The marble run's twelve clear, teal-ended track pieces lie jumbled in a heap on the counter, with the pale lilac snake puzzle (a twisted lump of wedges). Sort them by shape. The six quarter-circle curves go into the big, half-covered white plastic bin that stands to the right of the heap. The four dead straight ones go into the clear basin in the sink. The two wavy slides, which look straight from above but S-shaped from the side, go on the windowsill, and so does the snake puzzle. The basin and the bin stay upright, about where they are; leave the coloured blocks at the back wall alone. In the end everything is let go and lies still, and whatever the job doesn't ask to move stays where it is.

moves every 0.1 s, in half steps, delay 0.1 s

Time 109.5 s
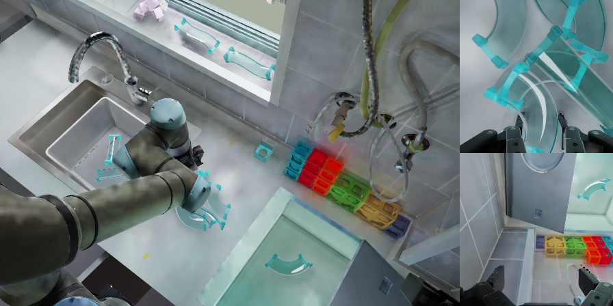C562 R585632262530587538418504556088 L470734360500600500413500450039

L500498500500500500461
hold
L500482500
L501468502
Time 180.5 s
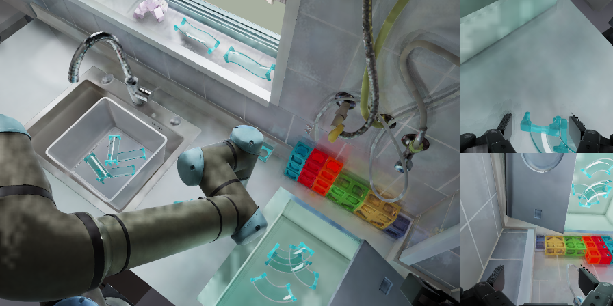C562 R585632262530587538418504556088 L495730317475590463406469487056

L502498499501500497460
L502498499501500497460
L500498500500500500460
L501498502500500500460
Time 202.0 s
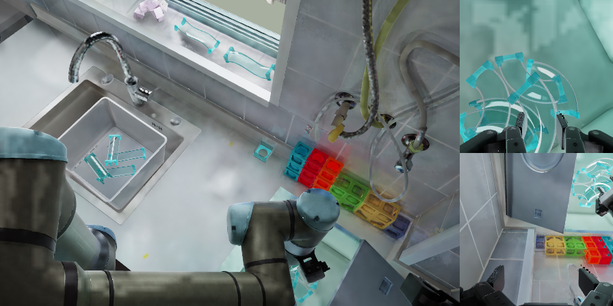C562 R585632262530587538418504556088 L536720287490598484409484462039

L500506500
L500506500
L497506499
L499506498
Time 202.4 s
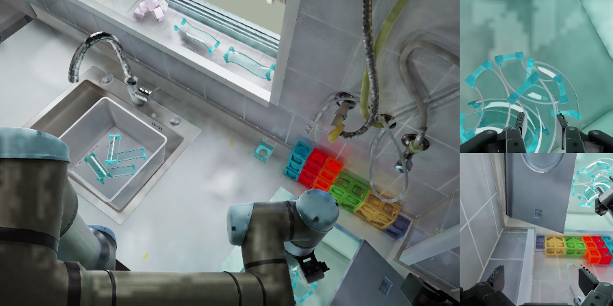C562 R585632262530587538418504556088 L536721287489598484409484462039

L499504498
L500504500
L500506500
L500506500
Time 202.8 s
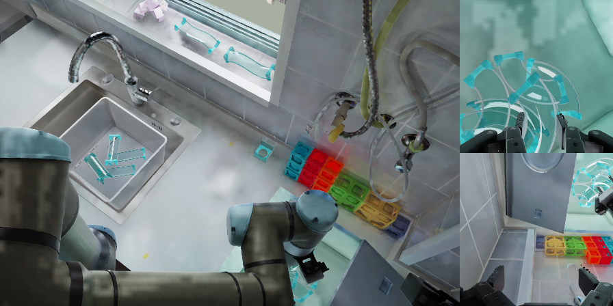C562 R585632262530587538418504556088 L536722287489598484409484462039

L500506500
L499506498
L499506498
L500506500
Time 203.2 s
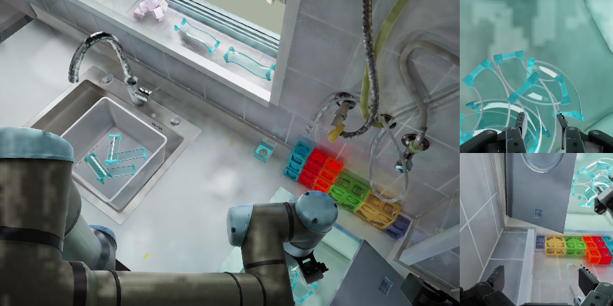C562 R585632262530587538418504556088 L536723287490598484409484462039

L500506500
L500506500
L499506498
L499506498
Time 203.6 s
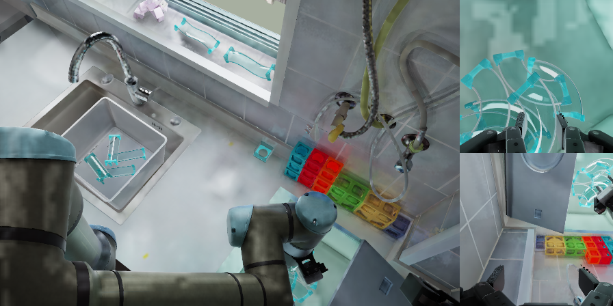C562 R585632262530587538418504556088 L536724287490598484409484462039

L499506498
L500504500
L500504500
L500506500
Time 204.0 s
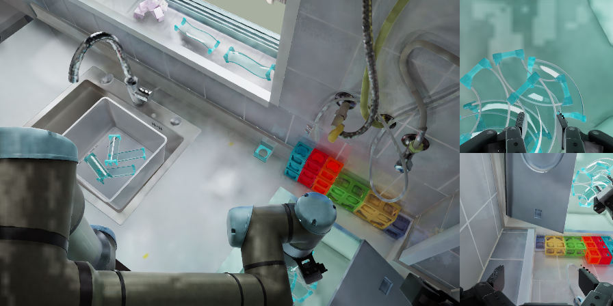C562 R585632262530587538418504556088 L536724287489598484409484462039

L500506500
L499506498
L499506498
L499506498
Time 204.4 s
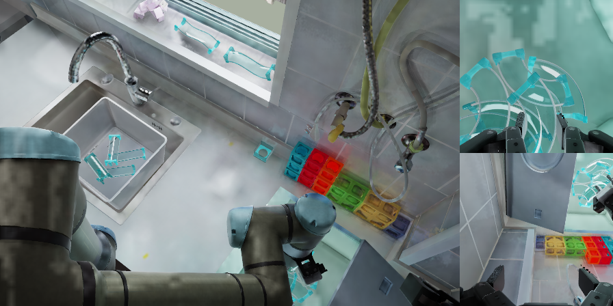C562 R585632262530587538418504556088 L536725287490598484409484462039

L500506500
L500500500
hold
hold
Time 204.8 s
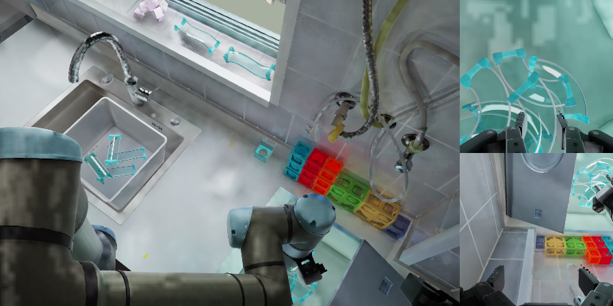C562 R585632262530587538418504556088 L536726287489598484409484462039

hold
L500496500500500500515
L500496500500500500515
L502496499500500500515
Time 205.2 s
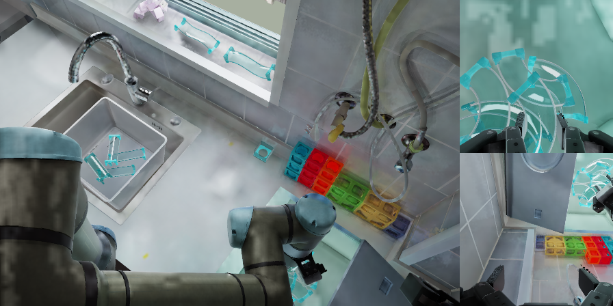C562 R585632262530587538418504556088 L536726287489598484409484462041

L502498499500500500513
hold
hold
hold
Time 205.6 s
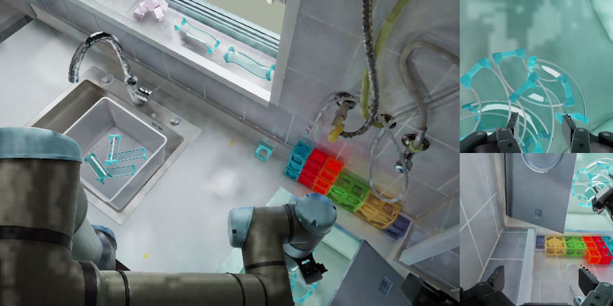C562 R585632262530587538418504556088 L536725287489598484409484462054

L501486502
L502472504
L503444505
L501428506
L496396509
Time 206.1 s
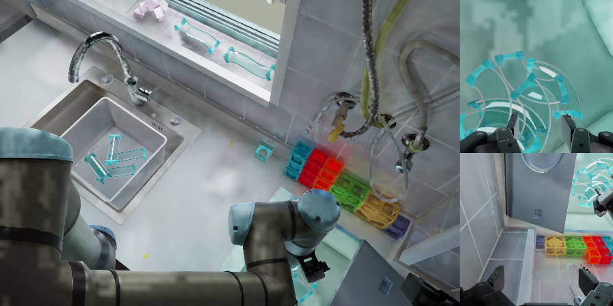C562 R585632262530587538418504556088 L536717288489598484409483462054

L488378511
L483362511501500497534
L480364510501500497534
L480374510502500499534
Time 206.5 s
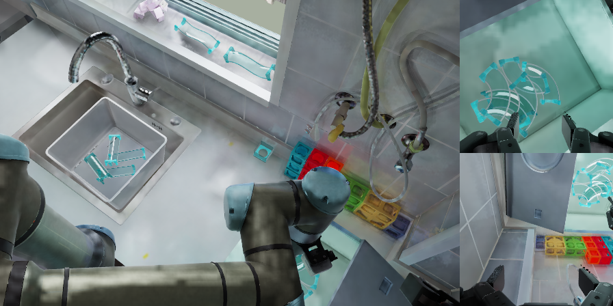C562 R585632262530587538418504556088 L534694289490598484409484462065

L481384512500500500522
L487416509500500500511
L492440506
L496472502
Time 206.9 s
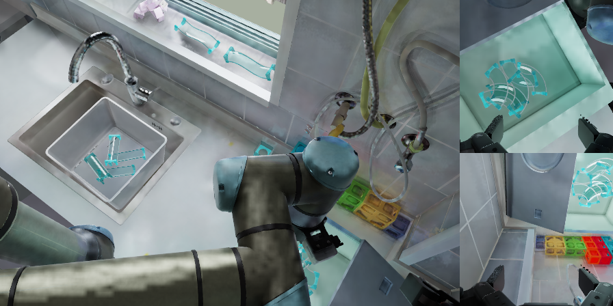C562 R585632262530587538418504556088 L531677291489598484409484462087

L499486503
L499498503
hold
hold
